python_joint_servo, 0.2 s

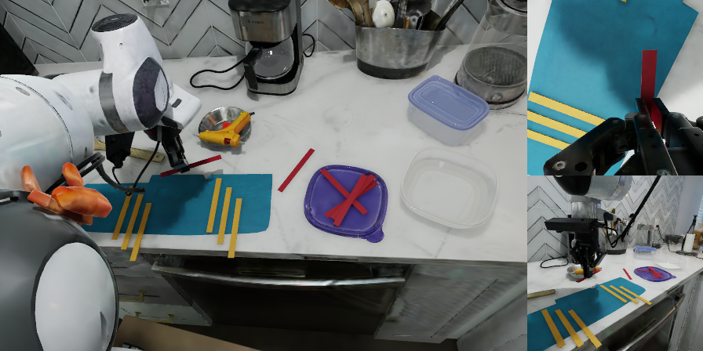R joints -2 -12 24 -136 6 124 75, 430 184 76, -3 0 -100, 83 55 -2, 11. Camera 27 -191 702, 53 25 -81, 26 -96 -12
arm.servo_j([-0.029, -0.213, 0.414, -2.370, 0.106, 2.163, 1.301])
arm.gripper.move(0.011)

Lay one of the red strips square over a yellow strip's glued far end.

arm.servo_j([-0.004, -0.189, 0.570, -2.387, 0.117, 2.242, 1.837])
arm.gripper.move(0.000)
